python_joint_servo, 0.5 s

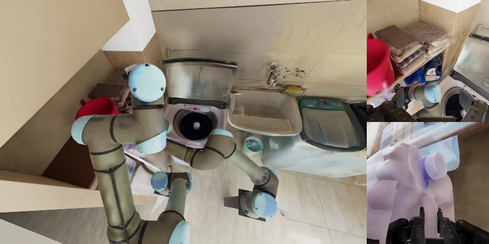R joints -17 -144 -50 -31 125 76, 262 609 245, -37 73 -57, -2 61 79, 20. L joints -79 -58 -76 -97 114 155, 278 331 683, 50 50 -71, 71 -70 0, 88. Camera -57 42 1073, 50 20 -84, 21 -97 -10
right.servo_j([-0.302, -2.508, -0.876, -0.539, 2.175, 1.333])
right.gripper.move(0.020)
left.servo_j([-1.382, -1.016, -1.324, -1.693, 1.983, 2.703])
left.gripper.move(0.088)

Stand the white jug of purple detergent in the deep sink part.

right.servo_j([-0.346, -2.412, -1.017, -0.544, 2.285, 1.308])
right.gripper.move(0.000)
